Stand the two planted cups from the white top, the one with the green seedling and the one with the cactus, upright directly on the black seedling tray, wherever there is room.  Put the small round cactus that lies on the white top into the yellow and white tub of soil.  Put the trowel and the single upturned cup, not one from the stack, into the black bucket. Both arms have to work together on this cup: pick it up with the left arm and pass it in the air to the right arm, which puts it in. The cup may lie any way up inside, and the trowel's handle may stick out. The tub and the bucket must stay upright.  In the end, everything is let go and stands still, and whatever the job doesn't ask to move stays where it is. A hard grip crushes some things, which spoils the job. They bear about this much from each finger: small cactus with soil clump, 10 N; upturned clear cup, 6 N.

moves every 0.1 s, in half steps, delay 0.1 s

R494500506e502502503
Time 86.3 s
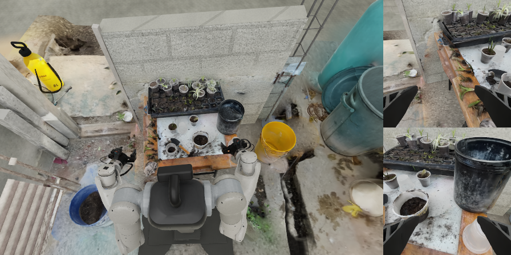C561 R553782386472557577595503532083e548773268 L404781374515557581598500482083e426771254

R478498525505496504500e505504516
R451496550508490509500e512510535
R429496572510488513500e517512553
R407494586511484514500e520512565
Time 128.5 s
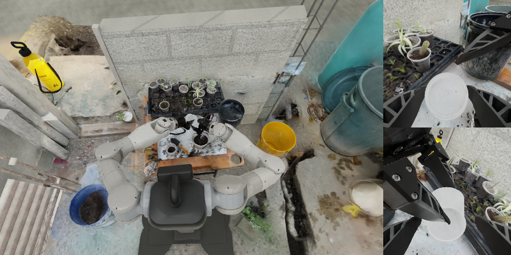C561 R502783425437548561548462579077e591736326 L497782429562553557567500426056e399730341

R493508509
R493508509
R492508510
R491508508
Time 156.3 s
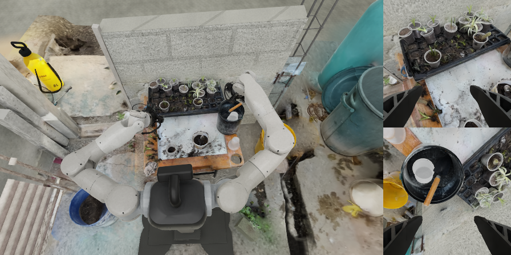C561 R563739438502592540420478556075e587689338 L448753415524574563594499465069e376712323

hold
hold
hold
hold
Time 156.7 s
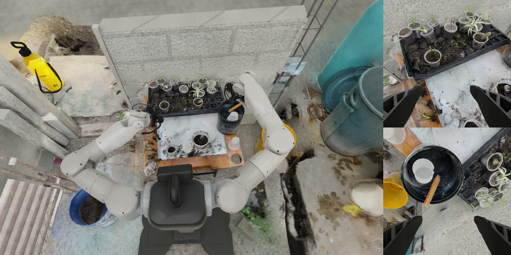C561 R563739438502592540420477556075e587688338 L448753415524574563594499465069e376712323

hold
hold
hold
hold
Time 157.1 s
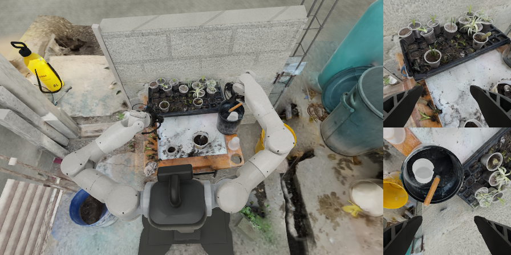C561 R563739438502592540420477556075e587688338 L448753415524574563594499465069e376712323

hold
hold
hold
hold
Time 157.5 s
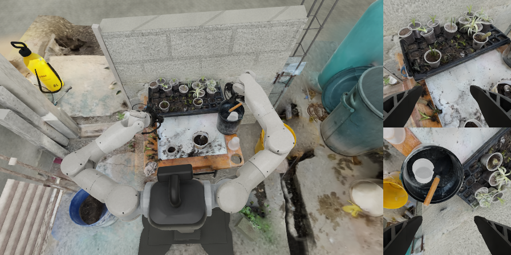C561 R563739438502592540420477556075e587688338 L448753415524574563594499465069e376712323

done
